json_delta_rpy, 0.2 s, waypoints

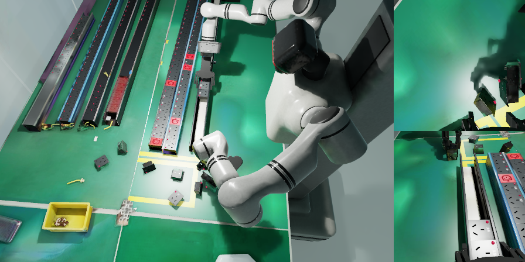R 322 -262 70, 1 57 -82, 100 -1 0, 61. L 273 125 77, 0 -29 -96, 60 76 -23, 61. Camera 262 546 1014, 6 -51 -86, -99 -11 0

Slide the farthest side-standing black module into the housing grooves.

{"right": {"grip": 0.33}, "left": {"position": {"x": -1.2, "y": 0.8, "z": -0.2}, "rotation": {"roll": 1.4, "pitch": -6.3, "yaw": -22.1}, "grip": 0.99}}
